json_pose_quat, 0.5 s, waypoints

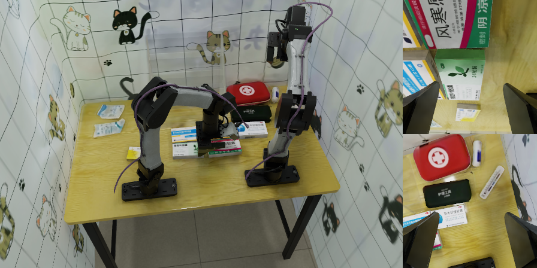R 291 -306 321, 68 -18 -71, -25 -97 0, 87. L 148 23 58, 1 0 -100, -100 6 -1, 82. Camera -692 134 1069, 66 -9 -74, -13 -99 0
{"right": {"position": [0.291, -0.306, 0.321], "rotation": [0.050, 0.918, -0.117, 0.376], "gripper": 0.087}, "left": {"position": [0.148, 0.023, 0.058], "rotation": [0.003, -0.685, 0.729, -0.001], "gripper": 0.082}}

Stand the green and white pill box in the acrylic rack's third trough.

{"left": {"position": [0.159, 0.013, 0.036], "rotation": [0.005, -0.685, 0.729, 0.001]}}
